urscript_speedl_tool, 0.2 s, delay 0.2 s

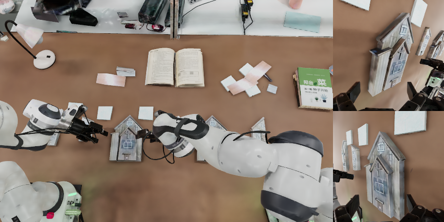R -128 1040 279, -72 70 1, 70 72 0, 87. L -328 1040 284, 72 67 -20, 70 -69 20, 87. Camera 1129, -1 93 38, 100 1 0

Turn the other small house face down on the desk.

speedl(in_tool([0.058, 0.075, -0.056, -0.59, 0.01, 0.06]), a=5) # right
rq_move(1) # right
speedl(in_tool([0.000, 0.000, 0.000, 0.00, 0.00, 0.00]), a=5) # left
rq_move(0) # left
